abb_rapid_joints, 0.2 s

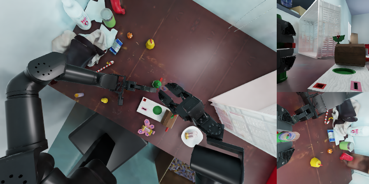R joints -75 -17 59 -90 -29 55 58, 485 136 236, -6 72 -69, 100 9 1, 23. L joints -73 62 -125 -98 -26 1 50, 459 145 81, 64 -77 2, 1 -2 -100, 12. Camera 406 224 778, -4 -4 -100, 77 -63 0
T_ROB_R: MoveAbsJ [-75.0,-16.7,59.3,-89.9,-28.7,55.3,57.9], vmax, fine, tool0;
T_ROB_R: g_MoveTo 22.6;
T_ROB_L: MoveAbsJ [-72.9,61.8,-124.8,-98.3,-25.6,1.3,50.1], vmax, fine, tool0;
T_ROB_L: g_MoveTo 12.1;

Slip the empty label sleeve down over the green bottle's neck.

T_ROB_R: MoveAbsJ [-76.4,-12.1,63.4,-79.1,-26.0,45.8,62.5], vmax, fine, tool0;
T_ROB_R: g_MoveTo 20.5;
T_ROB_L: g_MoveTo 0.3;
